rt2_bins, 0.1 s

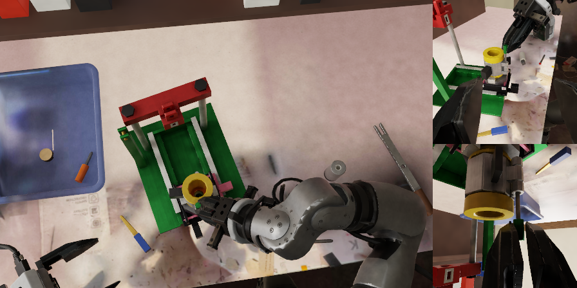R 219 34 151, 35 62 -70, -87 49 0, 9. L 145 177 210, 42 -88 -21, -90 -43 0, 60. Camera 107 22 899, 27 -3 -96, -9 -100 0

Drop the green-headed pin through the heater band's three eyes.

0 128 128 127 128 128 128 255 128 128 128 128 128 128 62
